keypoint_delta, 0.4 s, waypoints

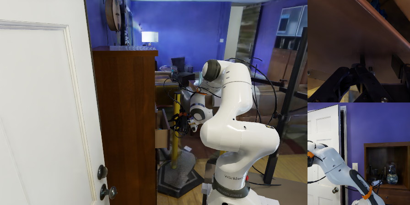R 116 663 1216, -82 43 38, -4 -71 71, 46. Camera 102, 0 37 93, 100 0 0

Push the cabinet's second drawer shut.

R434499489502499506502505498
